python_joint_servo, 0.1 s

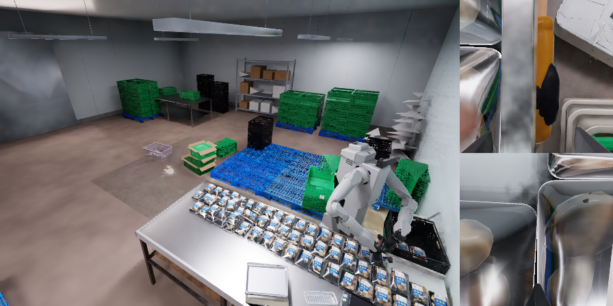R joints -49 -72 88 99 -74 -33 -2, 494 -361 42, 32 23 -92, 50 -87 -4, 0. L joints 50 14 -85 -82 -15 4 75, 407 -172 52, -31 -21 -93, -49 87 -3, 53. Torso joints -222. Base. Camera 959 -2043 1727, -79 42 -45, 47 88 0
right.servo_j([-0.851, -1.260, 1.535, 1.734, -1.285, -0.577, -0.029])
right.gripper.move(0.000)
left.servo_j([0.879, 0.239, -1.492, -1.424, -0.260, 0.071, 1.307])
left.gripper.move(0.053)
torso.move(-0.222)
base.move(0.000, 0.000, 0.000)

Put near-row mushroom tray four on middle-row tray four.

right.servo_j([-0.844, -1.238, 1.544, 1.699, -1.271, -0.568, 0.002])
left.servo_j([0.873, 0.228, -1.497, -1.398, -0.263, 0.058, 1.299])
left.gripper.move(0.054)
